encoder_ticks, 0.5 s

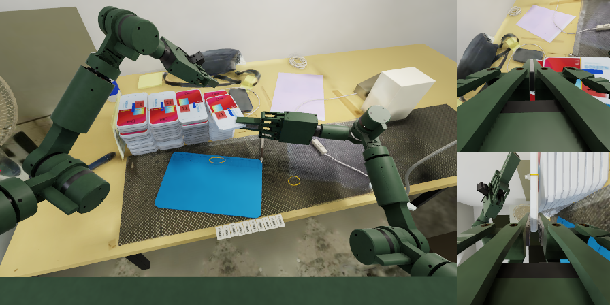R joints 142 -101 94 54 76 -78 -164, 611 -40 131, 15 99 -1, -1 0 -100, 11. L joints -149 -108 119 -68 -21 80 22, 749 50 181, 51 -49 -70, -83 -51 -24, 0. Torso joints 47. Base. Head 0 50. Camera 114 1 588, 64 0 -77, 0 -100 0
3659,895,3121,2659,2909,1156,182,11,358,816,3399,1277,1810,2958,2298,0,47,0,0,2048,2048,2616

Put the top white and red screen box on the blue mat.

3665,896,3116,2679,2907,1153,210,5,353,809,3380,1269,1819,2977,2303,0,47,0,0,2048,2048,2616
